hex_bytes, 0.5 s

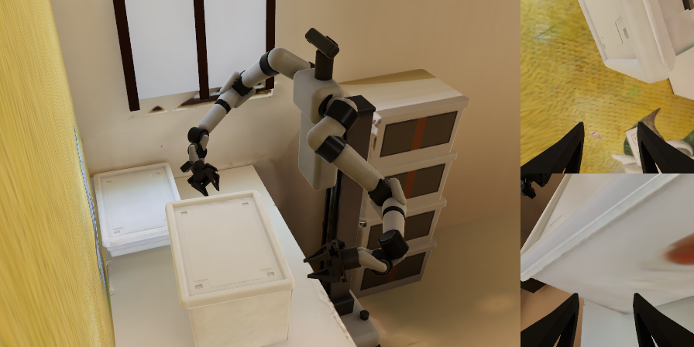R -171 1136 1544, 45 27 -85, -75 64 -19, 44. L 133 1035 1062, -97 25 -5, 25 91 -33, 44. Camera 1381, 0 56 83, 100 0 0

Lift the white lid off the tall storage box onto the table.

7F27F48017F1802EB88058288FD7E688F770691805
